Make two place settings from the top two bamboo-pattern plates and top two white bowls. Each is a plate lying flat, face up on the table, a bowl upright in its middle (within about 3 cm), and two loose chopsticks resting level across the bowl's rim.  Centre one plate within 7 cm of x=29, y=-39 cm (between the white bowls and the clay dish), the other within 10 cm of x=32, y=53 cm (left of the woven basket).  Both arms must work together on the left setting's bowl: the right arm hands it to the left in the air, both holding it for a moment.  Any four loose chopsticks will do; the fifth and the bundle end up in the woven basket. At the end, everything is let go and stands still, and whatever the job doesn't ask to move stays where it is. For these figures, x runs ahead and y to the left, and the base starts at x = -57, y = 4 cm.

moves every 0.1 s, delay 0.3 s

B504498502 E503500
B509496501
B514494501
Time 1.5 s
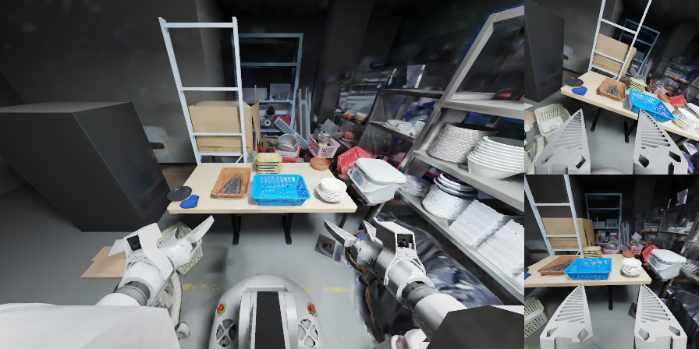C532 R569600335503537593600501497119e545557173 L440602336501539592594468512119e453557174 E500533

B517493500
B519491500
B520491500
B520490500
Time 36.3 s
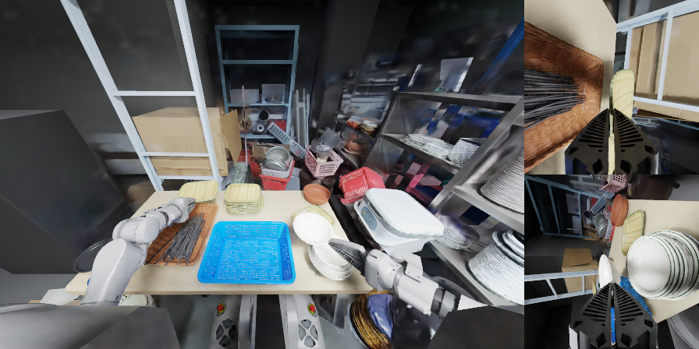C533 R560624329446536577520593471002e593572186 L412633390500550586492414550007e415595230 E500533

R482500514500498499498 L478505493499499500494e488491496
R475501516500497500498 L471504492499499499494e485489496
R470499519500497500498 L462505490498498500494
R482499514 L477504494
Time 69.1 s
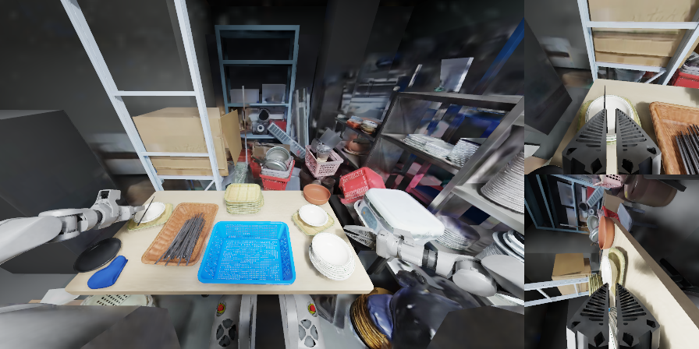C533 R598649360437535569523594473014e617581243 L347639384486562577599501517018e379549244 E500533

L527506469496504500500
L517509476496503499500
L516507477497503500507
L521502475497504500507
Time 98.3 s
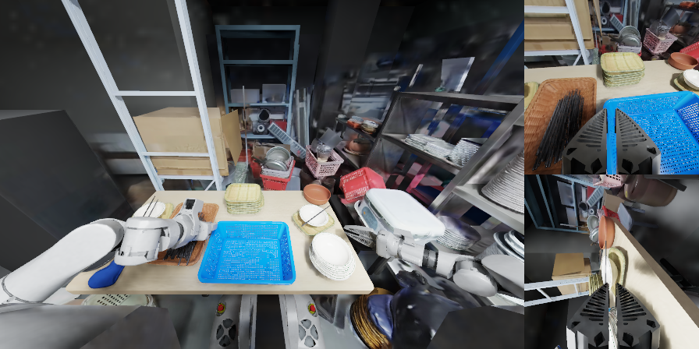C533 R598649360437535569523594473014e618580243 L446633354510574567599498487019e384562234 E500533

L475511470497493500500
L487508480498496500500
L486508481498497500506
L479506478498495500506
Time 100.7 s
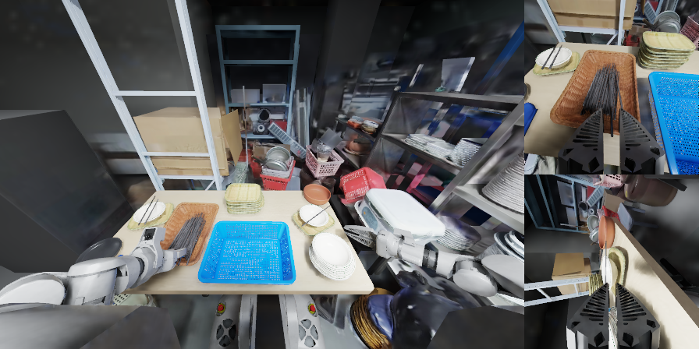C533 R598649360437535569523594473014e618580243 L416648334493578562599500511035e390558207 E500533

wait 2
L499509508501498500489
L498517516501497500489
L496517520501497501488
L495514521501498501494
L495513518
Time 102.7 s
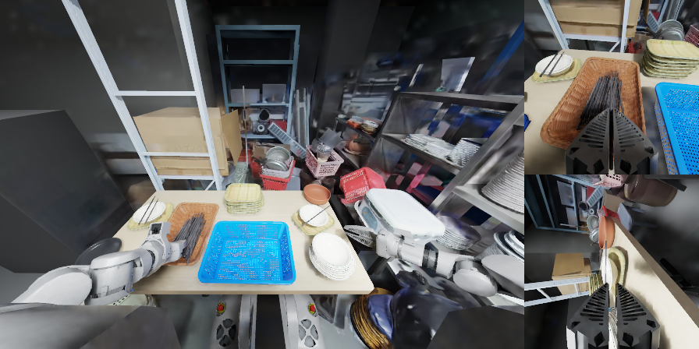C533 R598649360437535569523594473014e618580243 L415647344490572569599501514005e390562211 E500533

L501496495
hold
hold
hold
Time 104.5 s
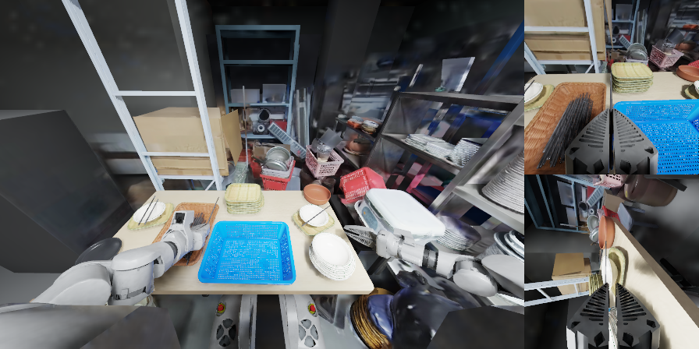C533 R598649360437535569523594473014e618580243 L443634354505562579600499494005e388565219 E500533

L532498515500507501496
L521496512501505501496
L521496512501505500496
L530501511500506500496
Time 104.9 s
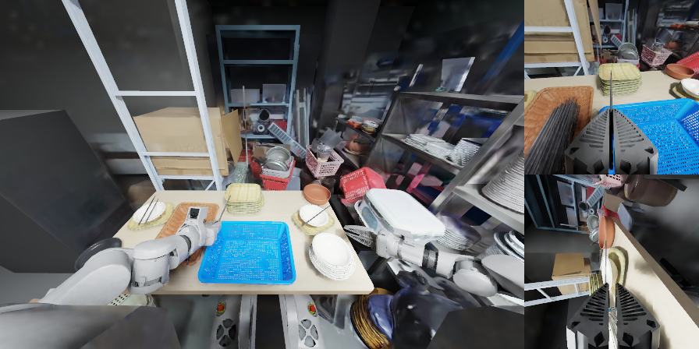C533 R598649360437535569523594473014e618580243 L454634358512562578599499486005e388569229 E500533

L535499513500507500496
L521497511501505501496
L521497511501505501496
L529500510500506500496
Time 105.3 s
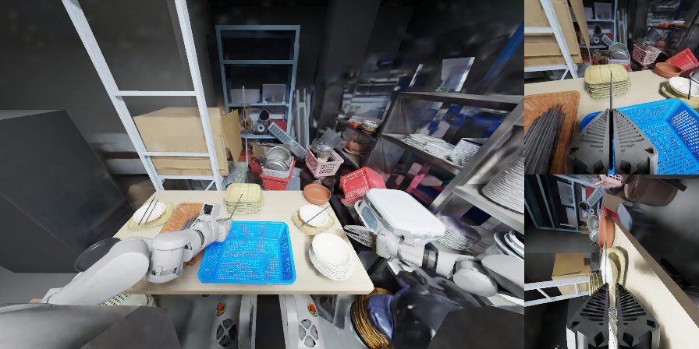C533 R598649360437535569523594473014e618580243 L466634361518562576597499477005e389573238 E500533

L534498513500507500496
L522497511500505500496
L522497511501505500496
L531501509500506500496
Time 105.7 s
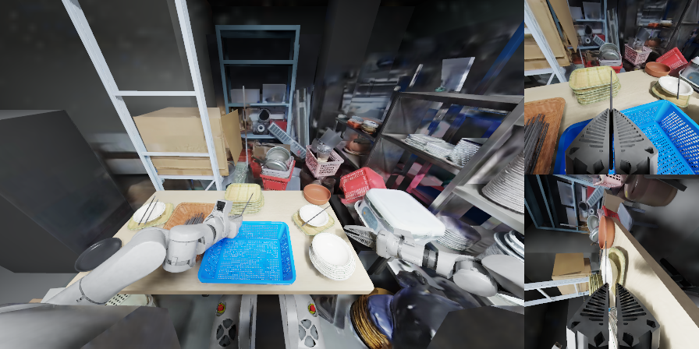C533 R598649360437535569523594473014e618580243 L477634365524562575595500469005e392577247 E500533

L535500511500507501496
L522497511501504501496
L522496511501505500496
L530500510500507500496
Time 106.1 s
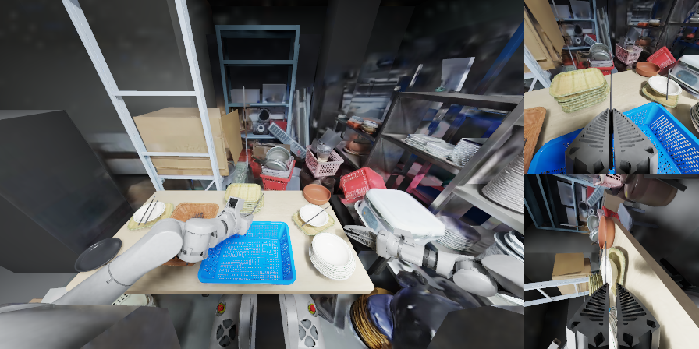C533 R598649360437535569523594473014e618580243 L489635368531562572592500461005e396581255 E500533

L535499512500507500496
L523498510501504500496
L523498509501505500496
L530501509500506500496
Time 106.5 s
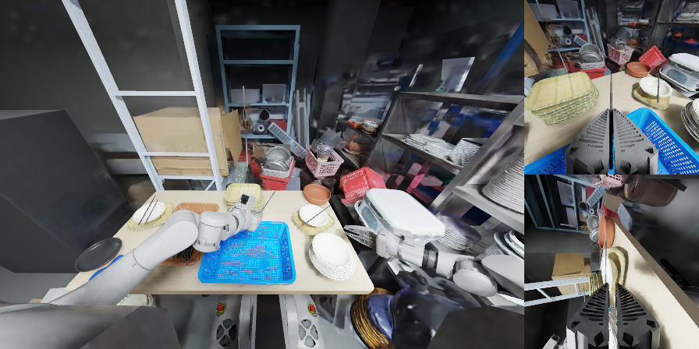C533 R598649360437535569523594473015e618580243 L499634371536562570589500455005e400583263 E500533

L535499512500507501496
L524498509500505501496
L523497510501505500496
L530500509500506500496
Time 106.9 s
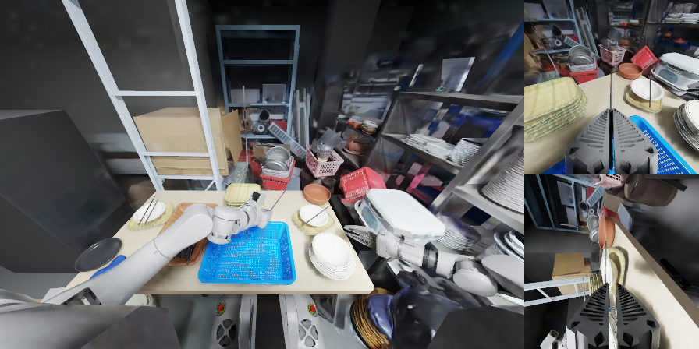C533 R598649360437535569523594473015e618580243 L512635374542562567585500447005e406585272 E500533

L535499511500507500496
L524498510501505500496
L523498510501505500496
L531500510500506500496
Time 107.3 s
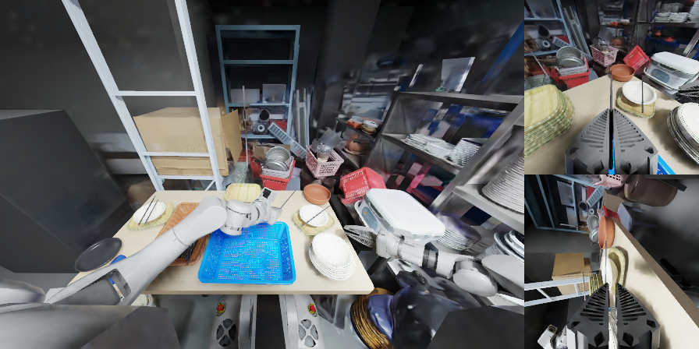C533 R598649360437535569523594473015e618580243 L524635377547562563580500440005e412585281 E500533

L535498512500507500496
L524496509500505500496
L524496510501504500496
L531500510500506500496
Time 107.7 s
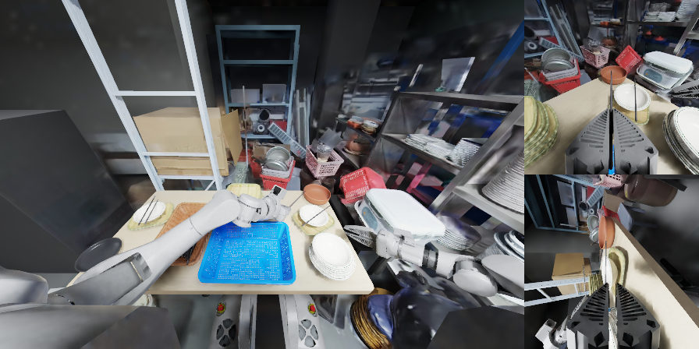C533 R598649360437535569523594473015e618580243 L535636380552562558575500433005e418583289 E500533

L536499511500507500496
L523496510501504500496
L523502509501505500496
L529510509500506500496
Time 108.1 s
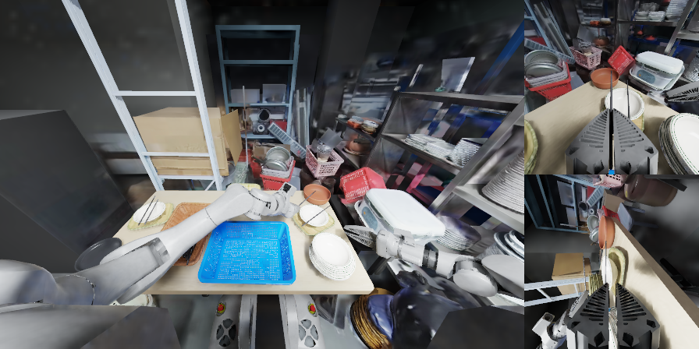C533 R598649360437535569523594473015e618580243 L547636383557562554569499427005e425581297 E500533

L530510511500506500496
L520518508501504500496
L511528506
L505524502
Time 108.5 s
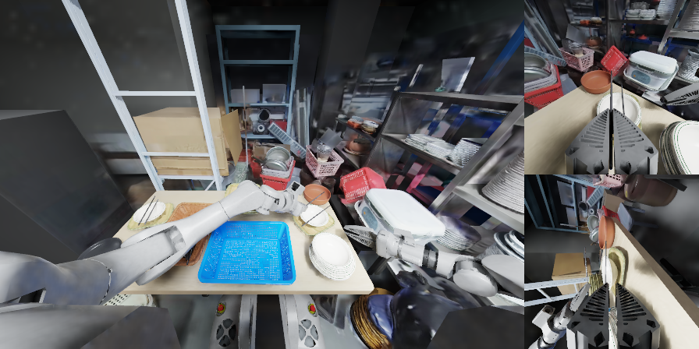C533 R598649360437535569523594473015e618580243 L558639386561562549563499422005e432577303 E500533

L502523500
L500528499e505501500
L499525498e504501500
L499514501
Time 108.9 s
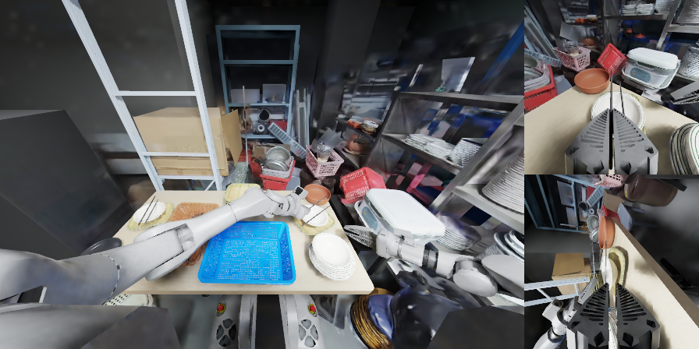C533 R598649360437535569523594473015e618580243 L562647388562561548561500421005e437577305 E500533

L499506501
L500504499
L500503499500501501514
L500502499500501501511
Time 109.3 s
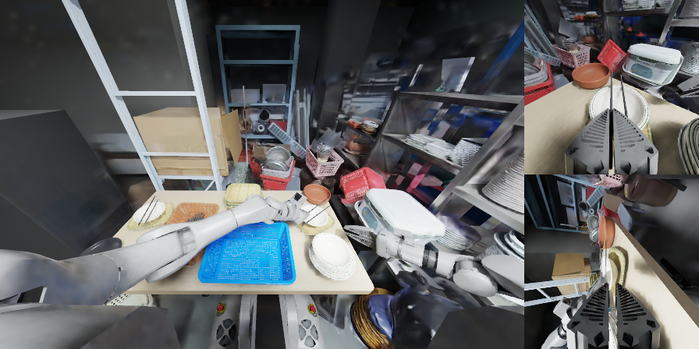C533 R598649360437535569523594473015e618580243 L562655388562561548561500421005e438577305 E500533

L499501500500500500509
hold
hold
hold
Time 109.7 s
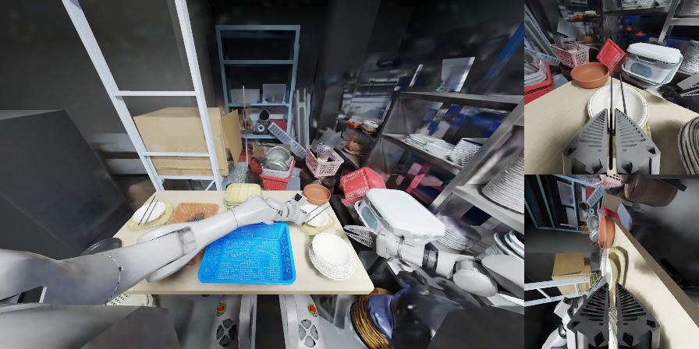C533 R598649360437535569523594473015e618580243 L562655388563561548561500420014e439577305 E500533

L500487500
L500475500
L495465497
L489464493
L477465483
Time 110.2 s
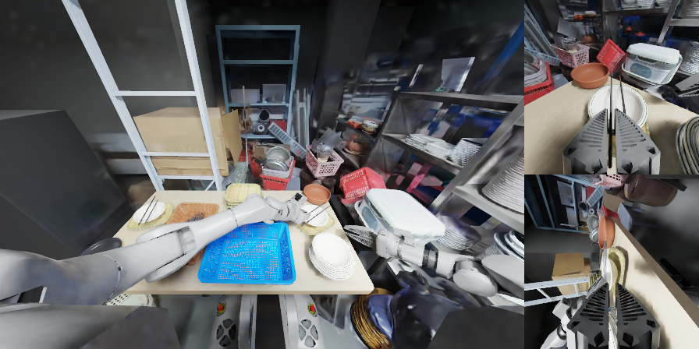C533 R598649360437535569523594473015e618580243 L562652387563562548561500420014e437577305 E500533

L467466475
L465472473
L467476475
L481488485
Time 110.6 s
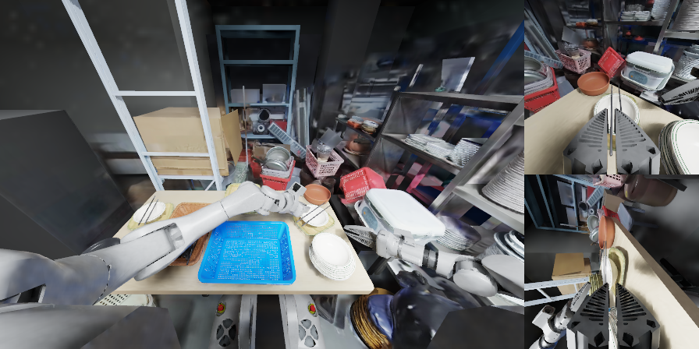C533 R598649360437535569523594473015e618580243 L558638385563561548561500421014e431576304 E500533

L493500494
L499502498
hold
hold
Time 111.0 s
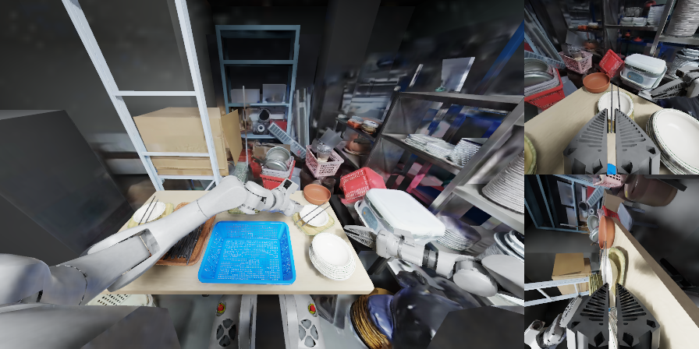C533 R598649360437535569523594473015e618580243 L547628377563561548561501421014e419575299 E500533

hold
hold
hold
hold
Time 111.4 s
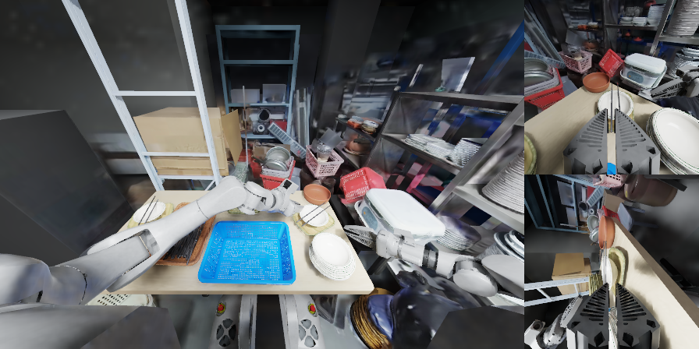C533 R598649360437535569523594473015e618580243 L547629376563561548561501421014e419575299 E500533

hold
hold
hold
hold
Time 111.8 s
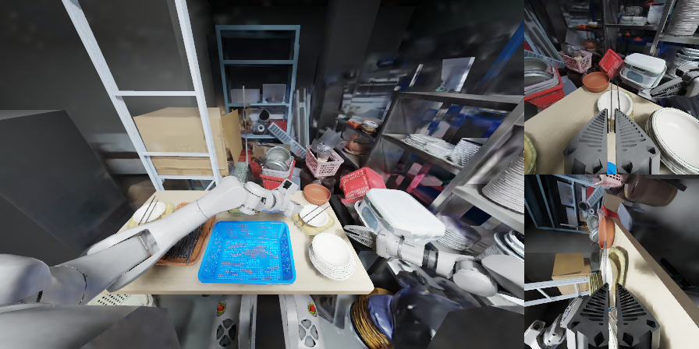C533 R598649360437535569523594473015e618580243 L547629376563561548561500420014e419575299 E500533

hold
hold
hold
hold
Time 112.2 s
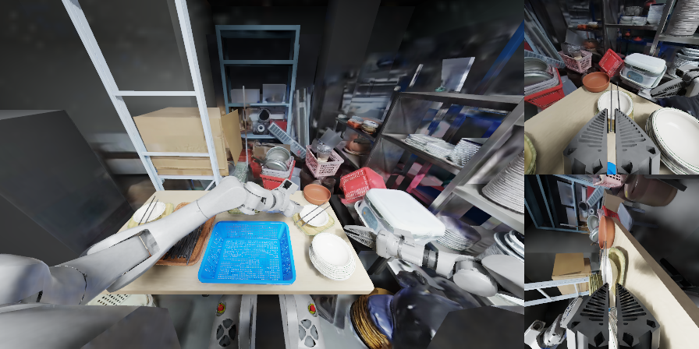C533 R598649360437535569523594473015e618580243 L547629376563561548561500420014e419575299 E500533

done
